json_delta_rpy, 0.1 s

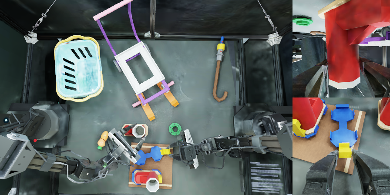R -109 -82 49, -22 84 -50, 97 26 1, 22. L -24 47 110, 63 -63 -45, 70 71 -2, 48. Camera 3 7 866, 15 2 -99, 1 -100 -1

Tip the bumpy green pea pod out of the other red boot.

{"right": {"grip": 0.00}, "left": {"position": {"x": 0.0, "y": -0.4, "z": -2.7}, "rotation": {"roll": -0.1, "pitch": 0.1, "yaw": -0.1}, "grip": 0.05}}
